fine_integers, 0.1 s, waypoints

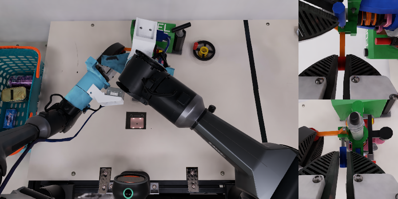R 359 19 199, 53 9 -85, -12 -98 -18, 10. L 406 72 186, 80 -60 0, 0 0 -100, 11. Camera 106 -15 709, 28 1 -96, 0 -100 -1
35929,1947,19866,-28793,2471,-8069,999,40635,7158,18621,-8313,16648,-16583,1079

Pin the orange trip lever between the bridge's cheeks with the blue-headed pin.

36637,1842,19937,-28724,2767,-8031,0,40621,7145,18652,-8302,16687,-16590,0
